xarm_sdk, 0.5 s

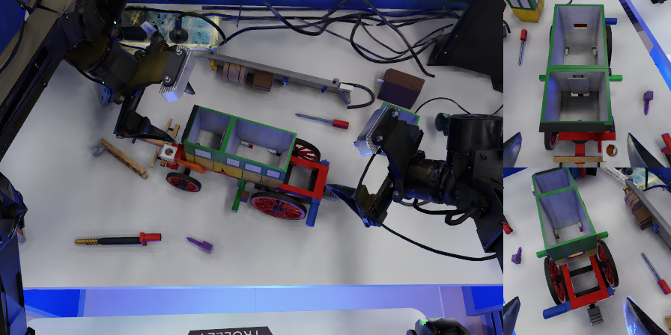R 266 -182 197, 42 69 -59, 81 -58 -10, 85. L 363 70 183, -23 -68 -69, -95 31 0, 86. Camera -4 10 856, 38 -7 -92, -4 -100 6
right.set_servo_cartesian([266.1, -182.2, 196.8, -170.1, -53.3, 46.4])
right.set_gripper_position(824)
left.set_servo_cartesian([363.2, 70.3, 183.0, 179.8, -46.0, -108.1])
left.set_gripper_position(828)

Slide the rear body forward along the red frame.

right.set_servo_cartesian([298.1, -219.7, 235.1, -166.2, -41.1, 21.7])
right.set_gripper_position(830)
left.set_servo_cartesian([363.3, 70.3, 183.0, 179.8, -46.0, -108.2])
left.set_gripper_position(829)
